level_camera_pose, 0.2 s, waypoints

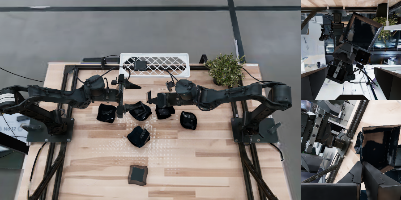R 5 866 386, -92 37 11, 38 83 40, 2. L -49 827 390, 100 9 1, -1 -1 100, 79. Camera 1049, 0 91 41, 100 0 0
R501717347408537511538583540002 L488707348600509501499499600079

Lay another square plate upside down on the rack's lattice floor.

R504708345402520504520597516000 L488707347600509501499499600080
